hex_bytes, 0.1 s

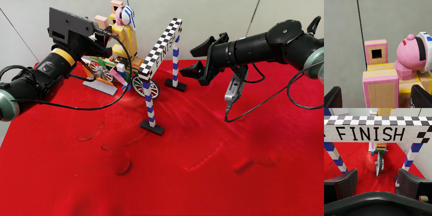R 59 445 410, -74 57 35, 42 0 91, 67. L -180 377 478, 38 16 91, 91 11 -40, 61. Camera 693, -3 85 52, 100 4 0

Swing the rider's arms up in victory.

80080080080080080052F80C8007BF80280B7FD600
